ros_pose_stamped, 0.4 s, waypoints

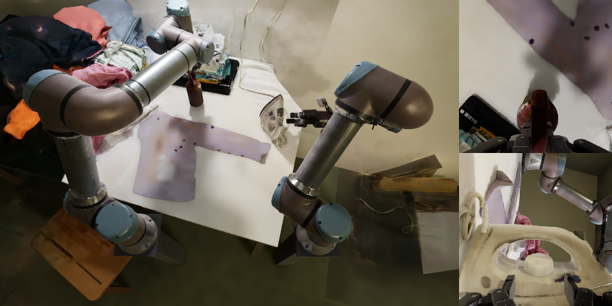R 478 -278 108, -1 100 8, -20 -8 98, 59. L 643 154 207, 0 0 -100, -40 91 0, 18. Camera -192 -32 1053, 47 2 -88, 0 -100 -2
right_pose: {position: {x: 0.4779, y: -0.2780, z: 0.1078}, orientation: {x: -0.072, y: 0.673, z: 0.732, w: 0.072}}
right_gripper: {position: 0.0595}
left_pose: {position: {x: 0.6434, y: 0.1543, z: 0.2067}, orientation: {x: -0.207, y: 0.978, z: 0.000, w: 0.002}}
left_gripper: {position: 0.0177}

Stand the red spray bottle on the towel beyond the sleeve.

right_pose: {position: {x: 0.4778, y: -0.2779, z: 0.1078}, orientation: {x: -0.072, y: 0.673, z: 0.732, w: 0.072}}
left_pose: {position: {x: 0.6428, y: 0.1548, z: 0.2023}, orientation: {x: -0.207, y: 0.978, z: 0.001, w: 0.001}}
left_gripper: {position: 0.0001}
